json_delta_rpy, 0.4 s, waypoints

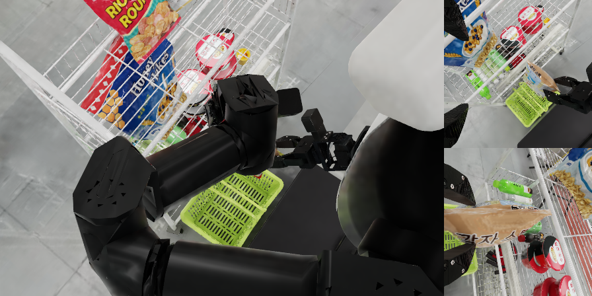R 269 -99 -280, 73 26 -63, 2 -93 -36, 58. L 350 16 45, 23 -10 -97, -67 70 -24, 90. Camera 137 309 988, 18 -26 -95, -81 -58 0

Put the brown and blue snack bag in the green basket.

{"right": {"position": {"x": -0.5, "y": -1.0, "z": -0.3}, "rotation": {"roll": 0.0, "pitch": 0.1, "yaw": 0.0}, "grip": 1.00}, "left": {"position": {"x": -0.1, "y": 0.2, "z": -0.3}, "rotation": {"roll": 0.1, "pitch": 0.1, "yaw": 0.1}}}
